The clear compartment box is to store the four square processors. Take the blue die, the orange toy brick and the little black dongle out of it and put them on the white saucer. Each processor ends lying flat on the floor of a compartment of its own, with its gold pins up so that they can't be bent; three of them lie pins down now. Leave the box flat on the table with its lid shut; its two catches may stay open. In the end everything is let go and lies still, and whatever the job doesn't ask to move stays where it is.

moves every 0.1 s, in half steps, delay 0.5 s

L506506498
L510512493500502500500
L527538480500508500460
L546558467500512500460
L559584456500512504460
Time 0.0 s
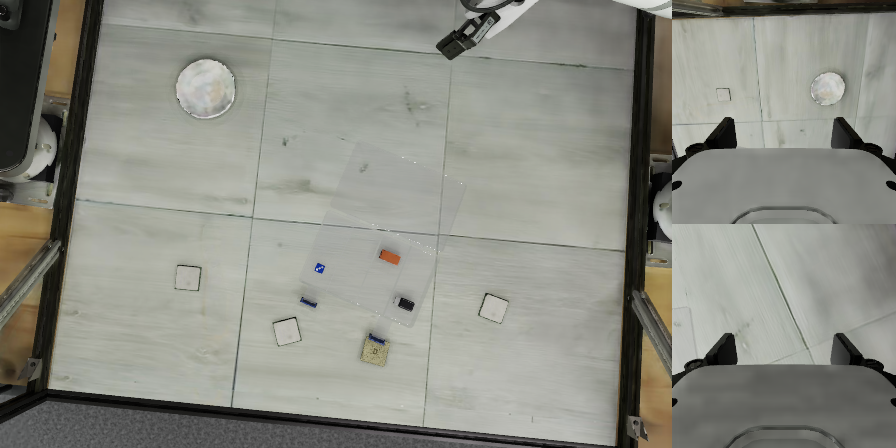C586 R545656335458590495453473416089e622531279 L435593286498600502512499599090e332541298

L571598449500514502461
L572608447500514504473
L574608445500512504485
L576608444500512504500
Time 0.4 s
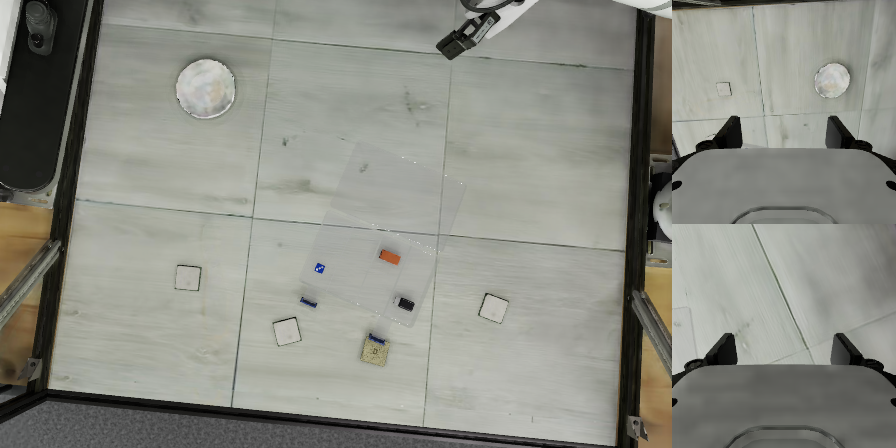C586 R545656335458590495453473416089e622531279 L440598283500600501515499599071e336539298

L574606445500512504500
L576606444500510504500
L578606444500508502500
L578606444500508502500
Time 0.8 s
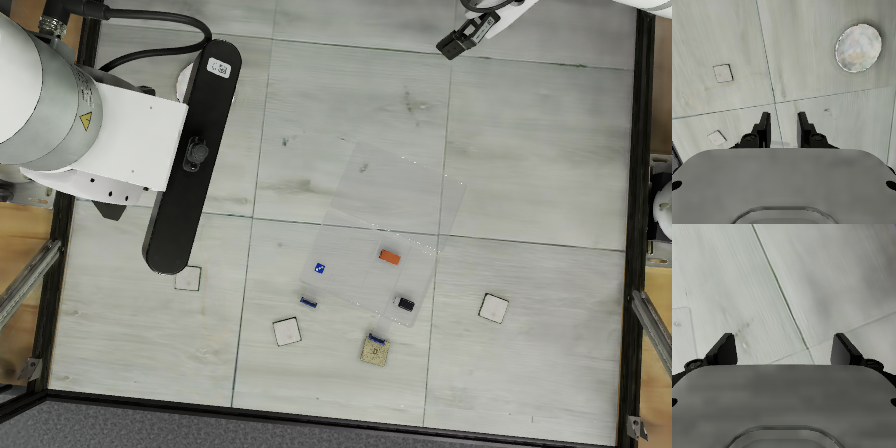C586 R545656335458590495453473416089e622531279 L456617272501600501524499597025e353532296

L576604444500508502500
L565588451
L555574460500504502500
L536544473
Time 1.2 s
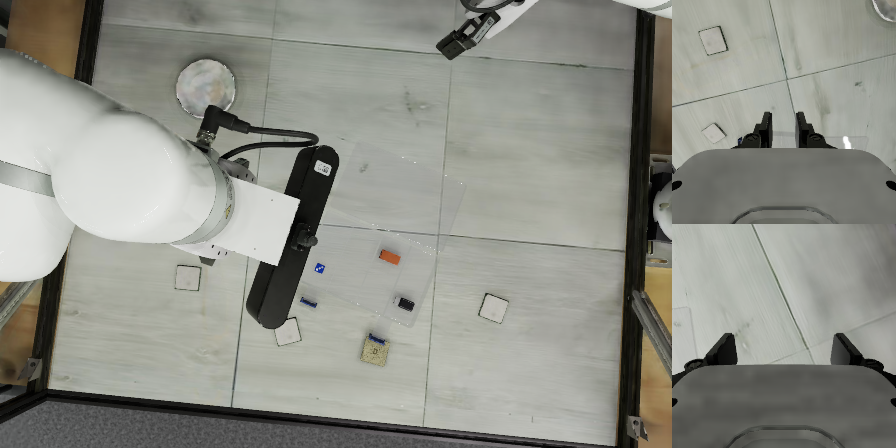C586 R545656335458590495453473416089e622531279 L474638261501600500532499595023e380529289

L517524487
L510506493
L502502498
hold
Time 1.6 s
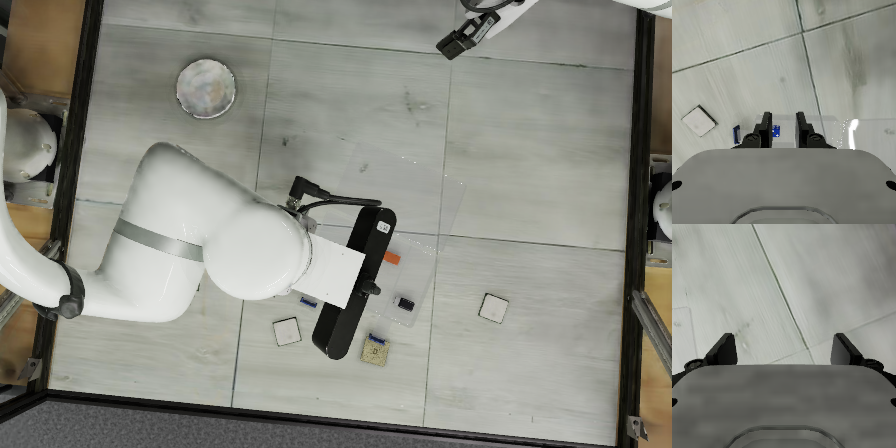C586 R545656335458590495453473416089e622531279 L489657250500600500536499593023e403535283

hold
hold
L506504496
L509506491
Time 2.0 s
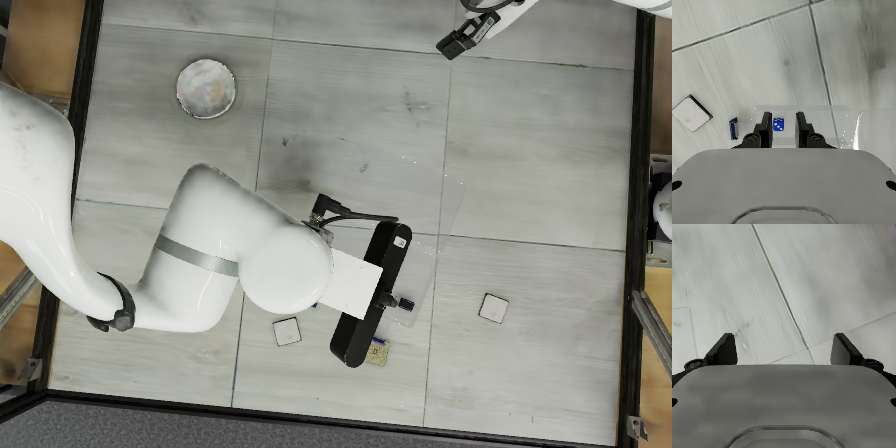C586 R545656335458590495453473416089e622531279 L492662248500600500536500593023e410539280

L517520487498502500500
L523530482
L513538489
L506538494
L500534500
L500528500
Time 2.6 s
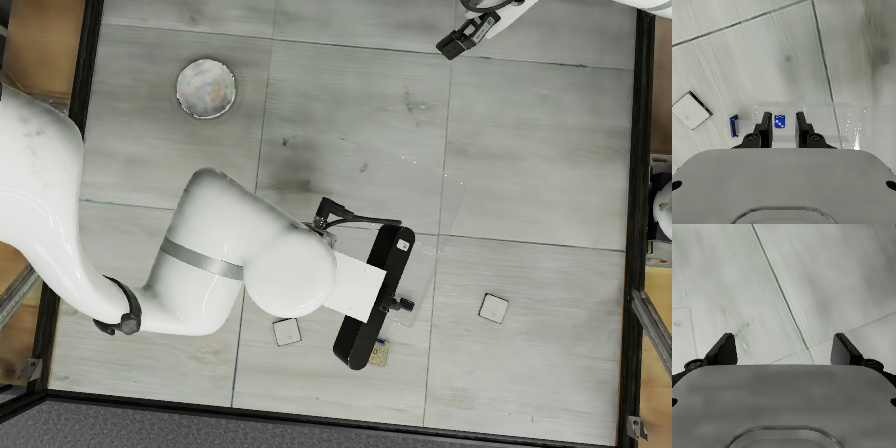C586 R545656335458590495453473416089e622531279 L494663247500600500537500593023e411540280

L500516500
L500508500
L500502500500500500485
L500502502500500500485
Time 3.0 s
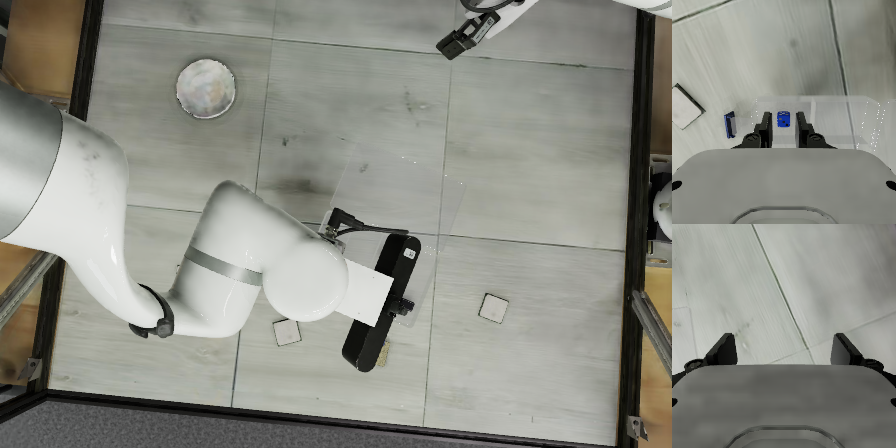C586 R545656335458590495453473416089e622531279 L496670245500600499537500593023e416543278

L500500502500500500490
hold
hold
hold
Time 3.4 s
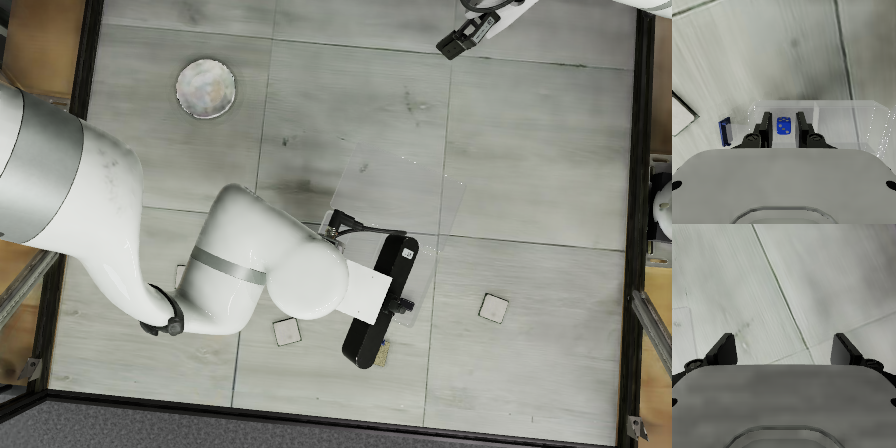C586 R545656335458590495453473416089e622531279 L496673245500600500537500593021e418545278

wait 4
L500496500
L500492500
L500474500
L500460502
L489452519500504498490
L474454536
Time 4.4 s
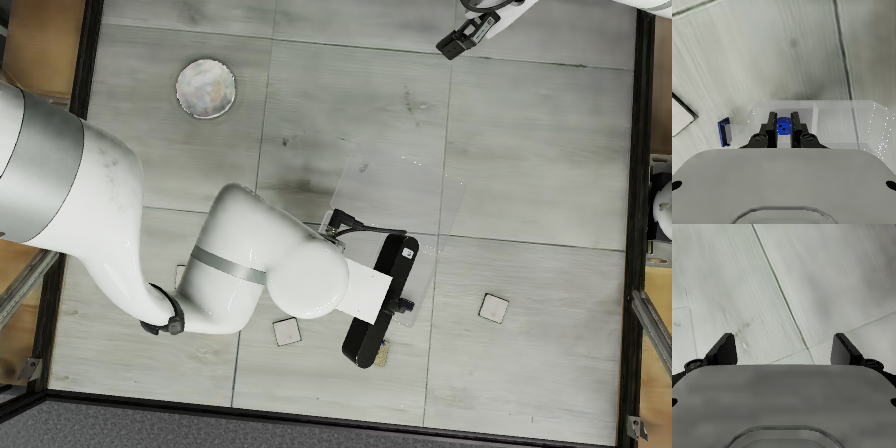C586 R545656335458590495453473416089e622531279 L496673245500600500537500593013e418544278

L451472568500506500490
L434488591500510500490
L417502608500508502490
L414504612500506500490
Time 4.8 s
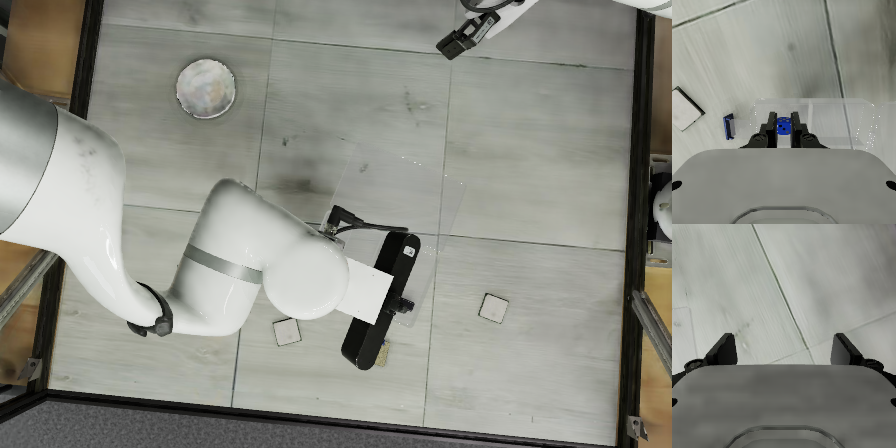C586 R545656335458590495453473416089e622531279 L495667246500600500538500593013e414542279

L414506616500504500490
L412506615
L414506614
L414506612502496502490
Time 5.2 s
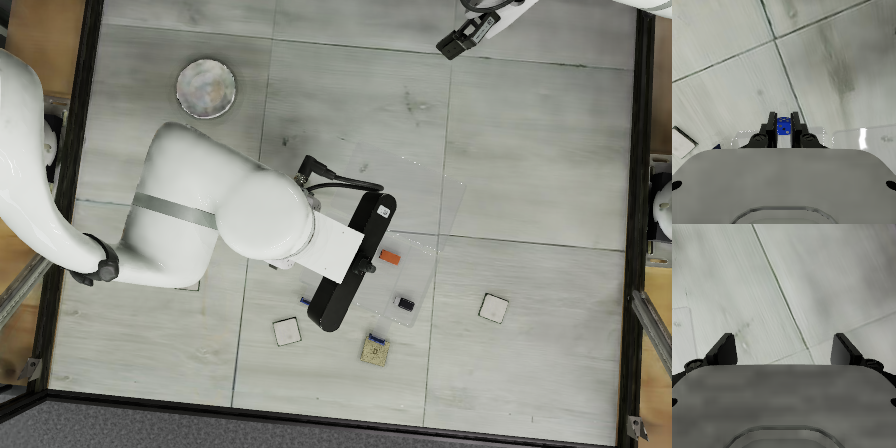C586 R545656335458590495453473416089e622531279 L485662261500600499544500590013e403535285

L416506612500490502490
L416506612500488500490
L425508604500486500490
L432512589500486500490
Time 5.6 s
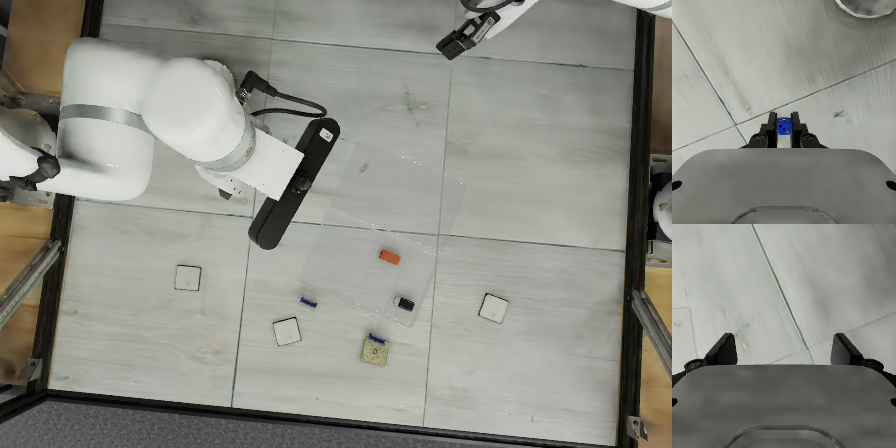C586 R545656335458590495453473416089e622531279 L468663285501600499548500588013e389530291

L454520561500490500490
L469530536498492500490
L485532517
L492530507
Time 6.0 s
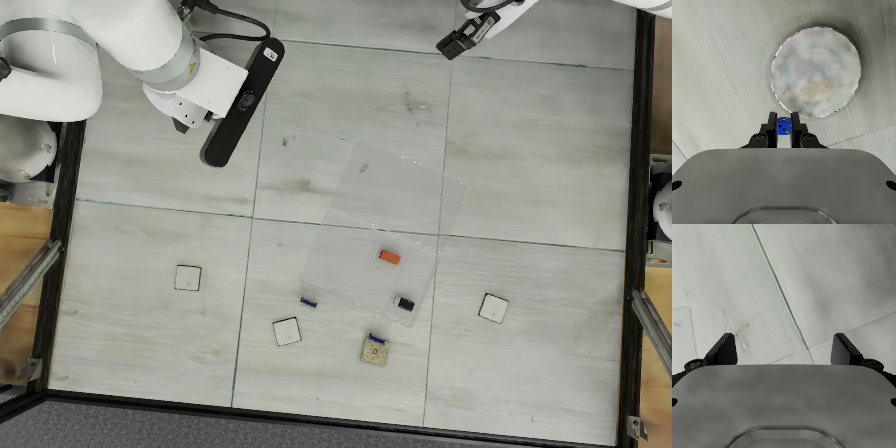C586 R545656335458590495453473416089e622531279 L451664309500600500543500590013e377528293

L498518500
L498510498
hold
hold
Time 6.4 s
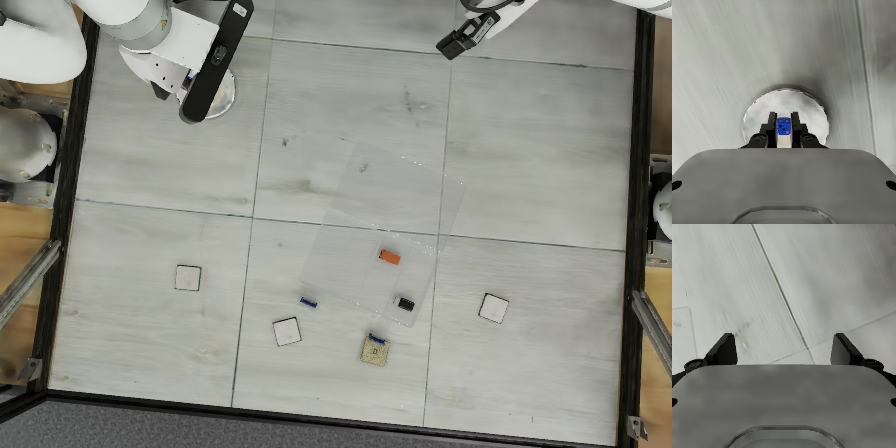C586 R545656335458590495453473416089e622531279 L443669320501600499537500593013e376528295

hold
hold
L502500500500500500514
L500500500500500500510
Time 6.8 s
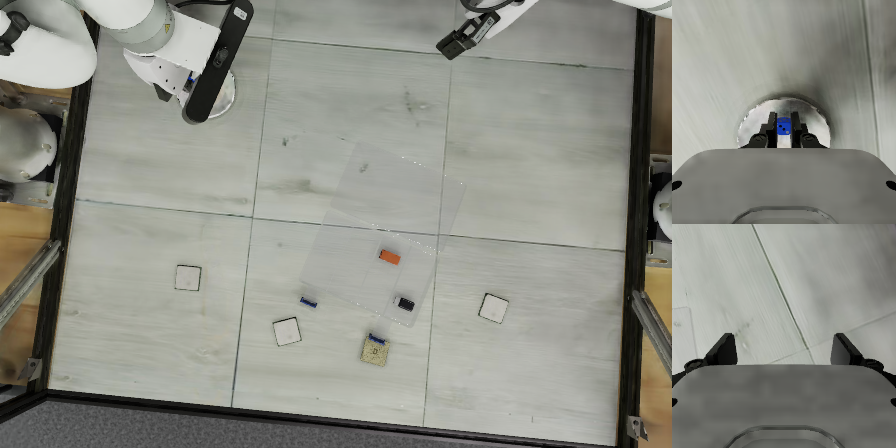C586 R545656335458590495453473416089e622531279 L443672320500600499537501593013e380529296

L500500500500500500508
hold
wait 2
L500494500
L500490500
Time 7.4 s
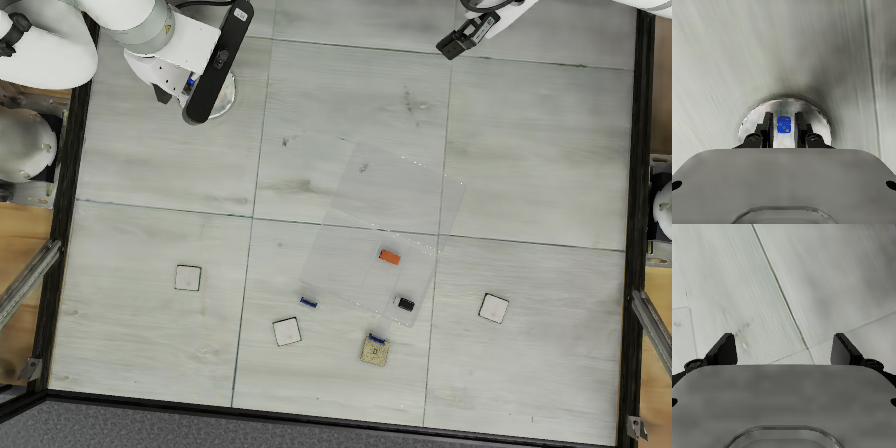C586 R545656335458590495453473416089e622531279 L443672320500600499537501593021e381529296

L508478497502502500500
L513468491
L538464471500506498500
L559466456500510498500
L582478434500512498500
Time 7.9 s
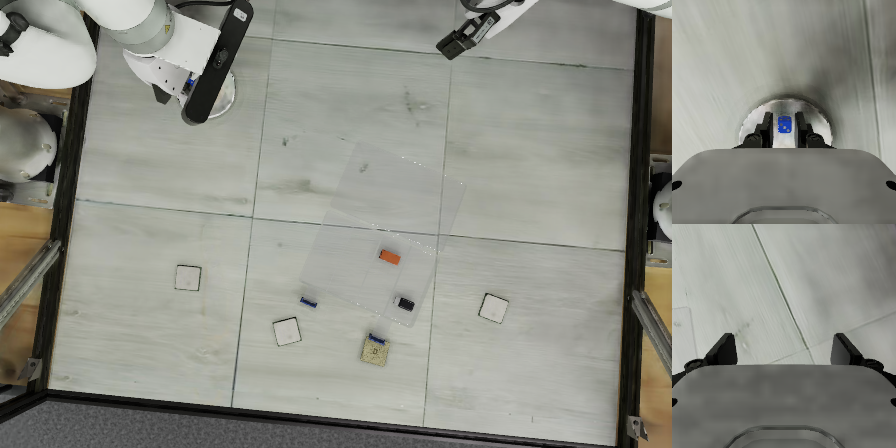C586 R545656335458590495453473416089e622531279 L442672320500600499537501593021e380528296

L597490421500512498500
L600496413500512500500
L604496410500510500500
L606496410502506500500
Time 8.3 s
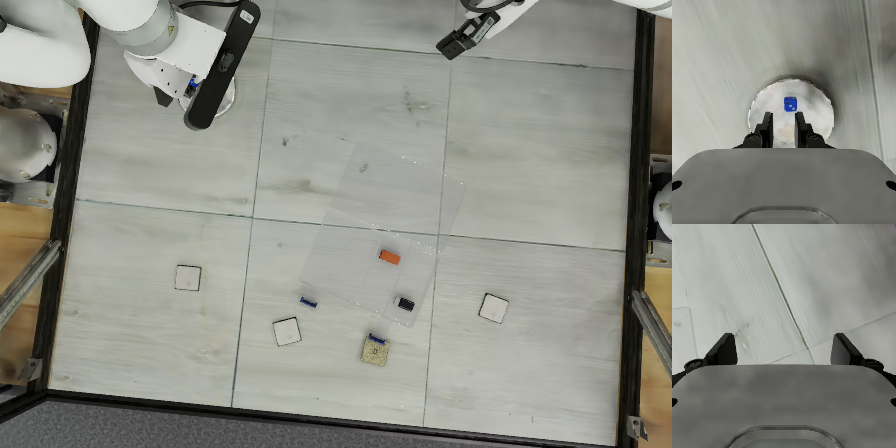C586 R545656335458590495453473416089e622531279 L447666316499600500539501592021e377528294

L606496410
L608496410500500498500
L608496410
L608496410500496498500
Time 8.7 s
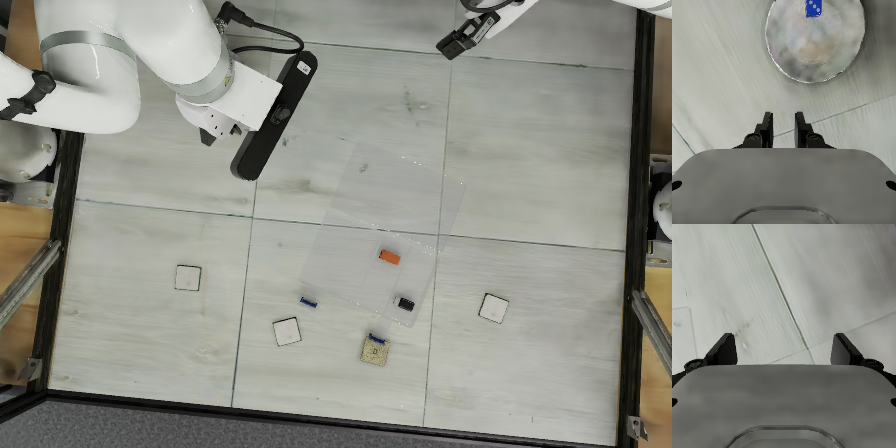C586 R545656335458590495453473416089e622531279 L466664300500600499546501589021e388530293

L608496410500494498500
L608496412500494498500
L606496412498492498500
L589496427498494498500
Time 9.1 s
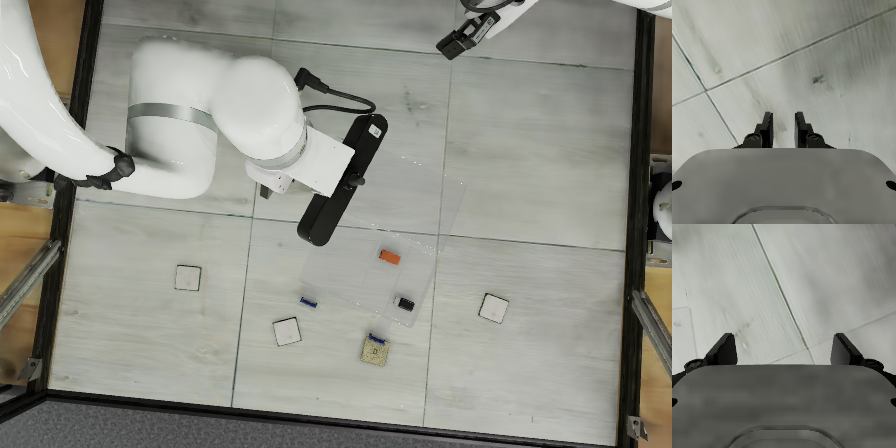C586 R545656335458590495453473416089e622531279 L487663281499600500546500589021e403535289

L574496443500494498500
L546498467
L525498482
L510498495
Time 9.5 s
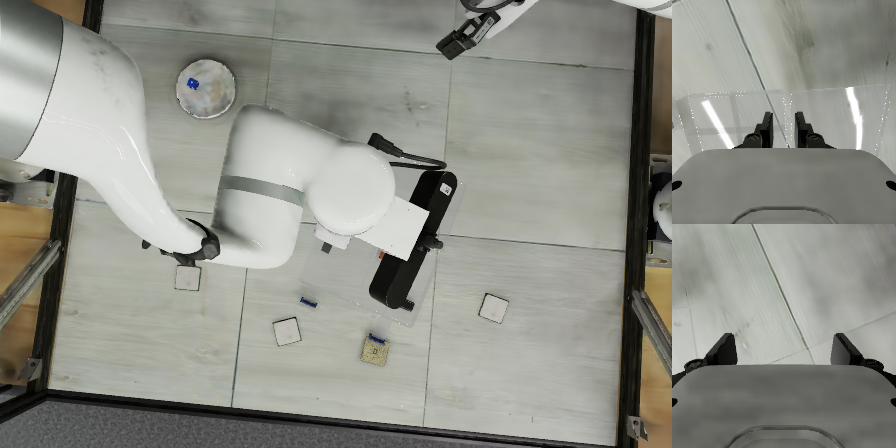C586 R545656335458590495453473416089e622531279 L508663263499600500541500591021e418543283

hold
hold
hold
hold
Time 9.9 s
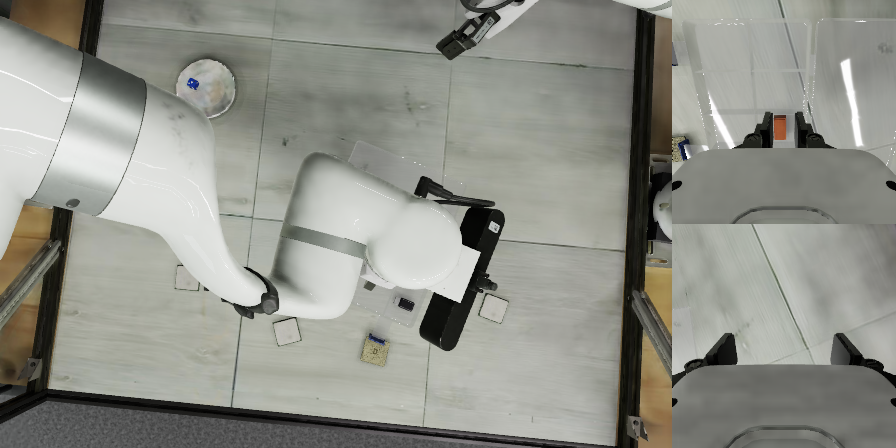C586 R545656335458590495453473416089e622531279 L520662253500600500538500593021e426551279

L504504498
L510508493
L517520489
L521528484
L513538489
L508538495
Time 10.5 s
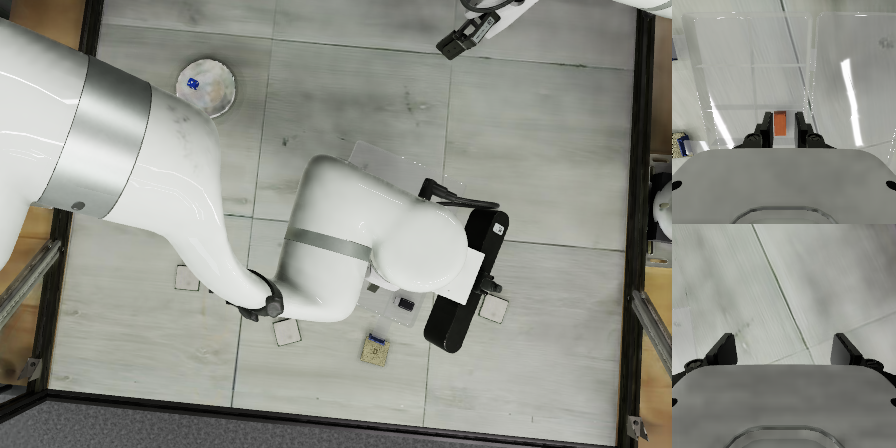C586 R545656335458590495453473416089e622531279 L521662252500600500538500593021e427553278

L502532500
L500526500
L500514500
L500508500
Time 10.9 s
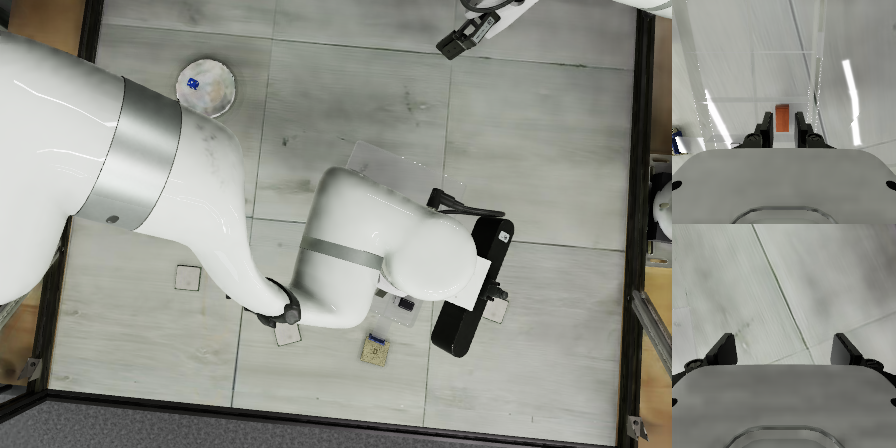C586 R545656335458590495453473416089e622531279 L524666250500600500538500593021e430556277

L500502500500500500487
L500502500500500500487
L500500500500500500491
L500500500500500500494
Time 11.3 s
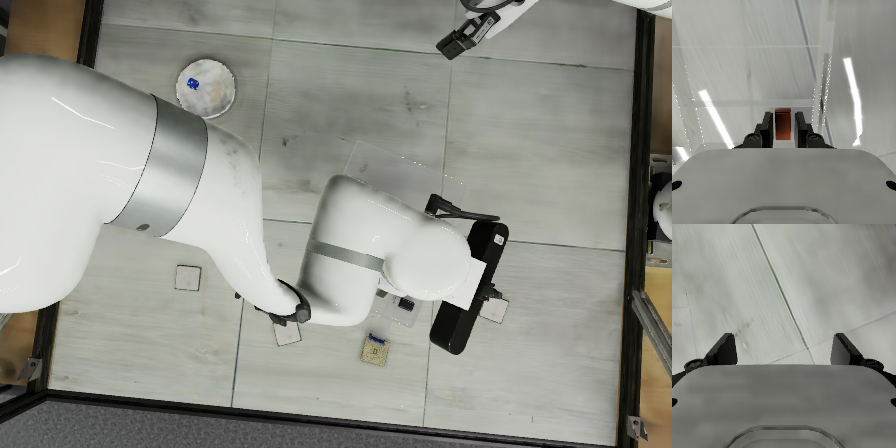C586 R545656335458590495453473416089e622531279 L524672250500600500538500593021e432560276

L500500500500500500494
L500500500500500500494
hold
hold
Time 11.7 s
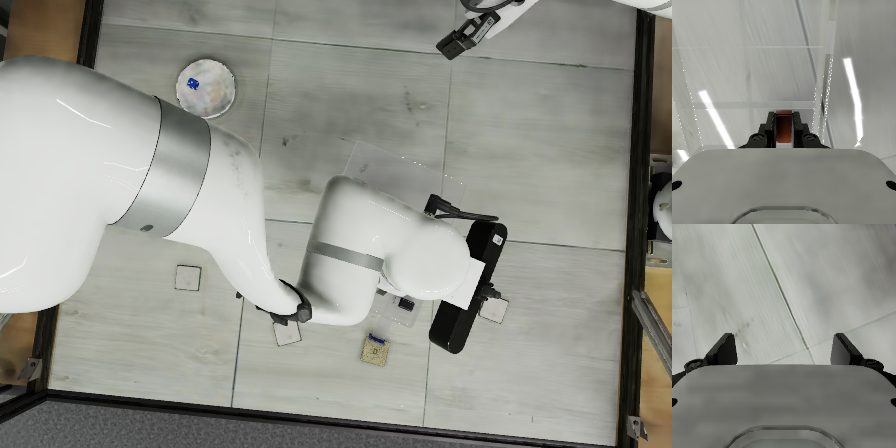C586 R545656335458590495453473416089e622531279 L524673250500600500538500593015e433560276

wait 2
L500496500
L500492500
L500476502
L498460502
L487452515
L472454530500502498490
L444472558500506500490
L421486576500508500490
L402500591500506502490
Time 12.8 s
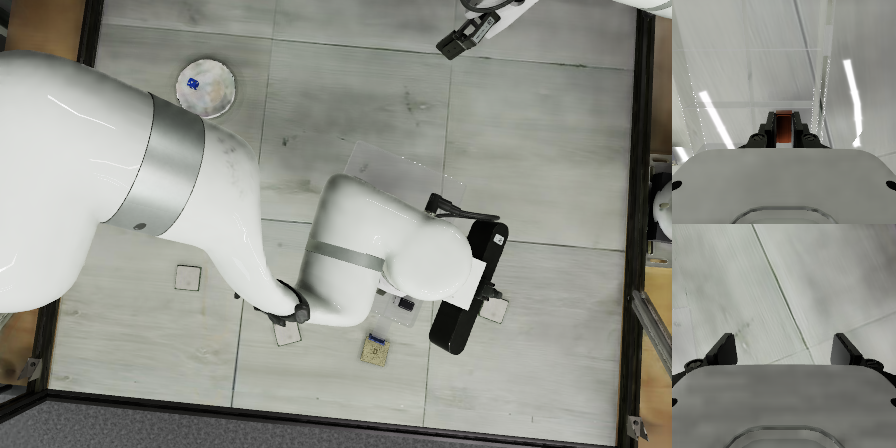C586 R545656335458590495453473416089e622531279 L524670250500600500538500593015e431558277

L394506594500506504490
L393508596500504504490
L395506596500504502490
L395506596
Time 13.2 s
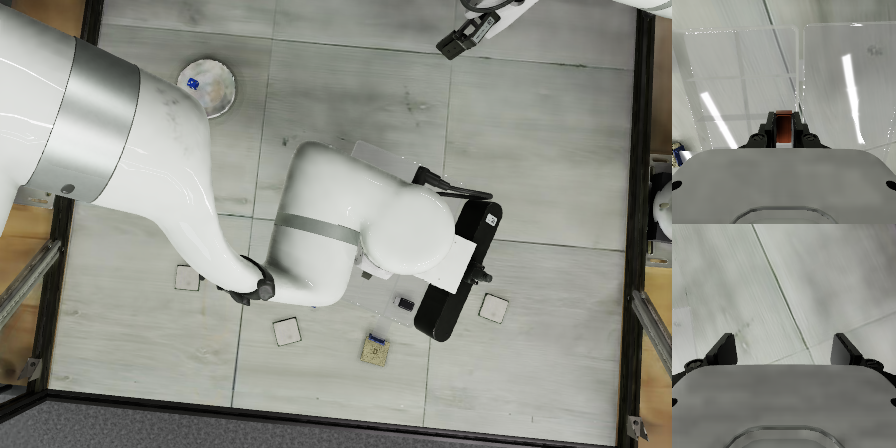C586 R545656335458590495453473416089e622531279 L517662258501600500541500591015e424549281

L393506596
L395506596
L397506598500494502490
L397504596500490500490
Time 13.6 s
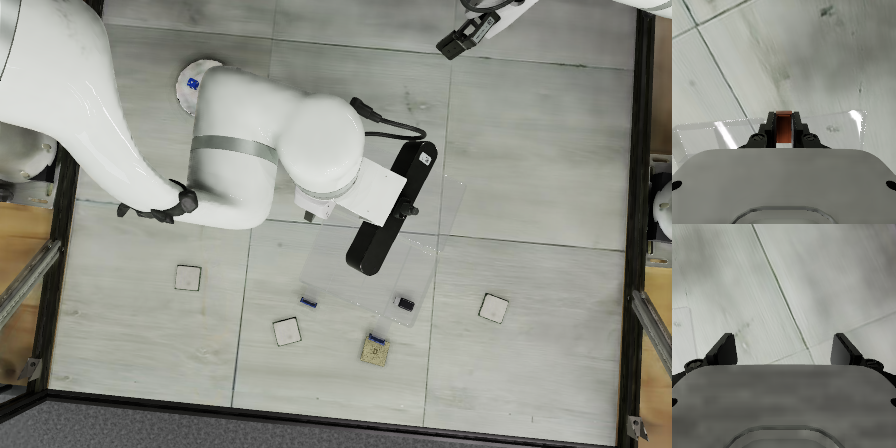C586 R545656335458590495453473416089e622531279 L497663277501600499546500589015e410538288

L397504596500488500490
L408510583500488502490
L421514574500488502490
L445522548500492500490
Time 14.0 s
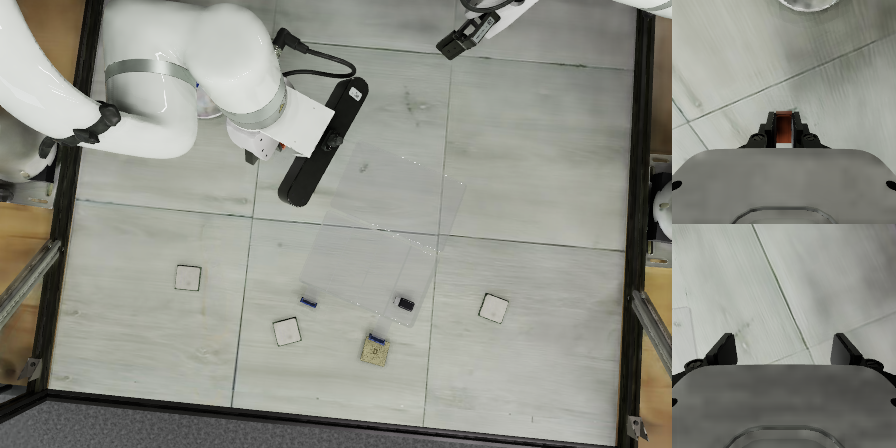C586 R545656335458590495453473416089e622531279 L476664297500600500547500588015e396532292

L466528530498494500490
L481530511
L492528505
L496520500
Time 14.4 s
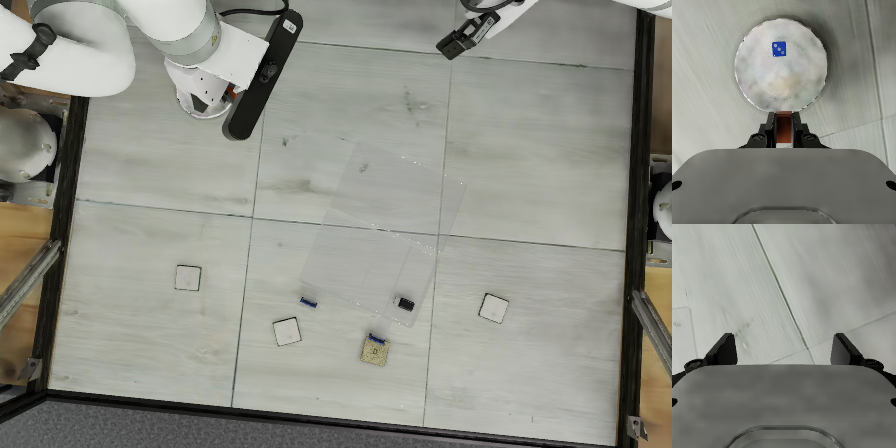C586 R545656335458590495453473416089e622531279 L457665316500600500540500591015e384529295

L496510498
L500504500
hold
hold
